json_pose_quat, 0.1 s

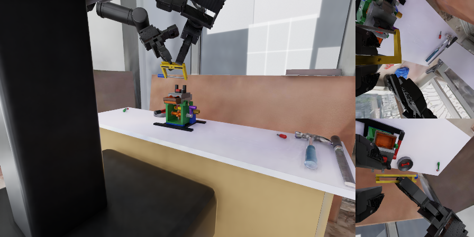R 245 -50 285, 49 66 -56, 68 11 72, 34. L 273 20 264, -33 -76 -56, -70 -21 68, 17. Camera -368 -459 231, 80 55 -25, 57 -82 0
{"right": {"position": [0.245, -0.050, 0.285], "rotation": [0.032, 0.479, 0.743, 0.466], "gripper": 0.034}, "left": {"position": [0.273, 0.020, 0.264], "rotation": [0.465, 0.775, -0.425, 0.044], "gripper": 0.017}}

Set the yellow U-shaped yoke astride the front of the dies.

{"right": {"position": [0.248, -0.046, 0.283], "gripper": 0.033}, "left": {"gripper": 0.000}}
